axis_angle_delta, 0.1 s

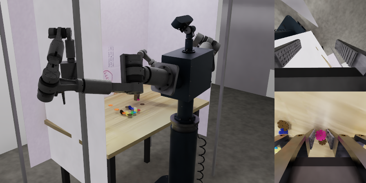R 473 -265 49, 9 2 -100, 19 -98 0, 29. L 278 505 311, 1 0 -100, 66 75 0, 81. Camera -717 1386 840, 55 -76 -34, -81 -58 0

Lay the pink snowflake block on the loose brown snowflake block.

right position: -2.6 -1.1 -1.5; rotation: 0.26 -0.58 -0.77 0.5; gripper: 2.5
left position: 0.0 0.0 0.0
